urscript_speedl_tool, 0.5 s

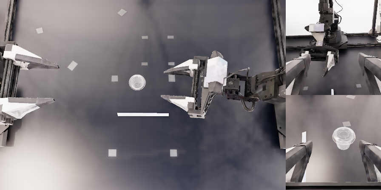R 59 717 235, -95 29 14, 15 1 99, 60. L -176 507 169, 100 0 -3, -3 1 -100, 60. Camera 814, -1 96 28, 100 1 0

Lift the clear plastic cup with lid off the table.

speedl(in_tool([-0.037, 0.010, 0.036, -0.03, -0.05, 0.00]), a=5) # right
rq_move(0) # right
speedl(in_tool([0.000, 0.000, 0.000, 0.00, 0.00, 0.00]), a=5) # left
rq_move(0) # left
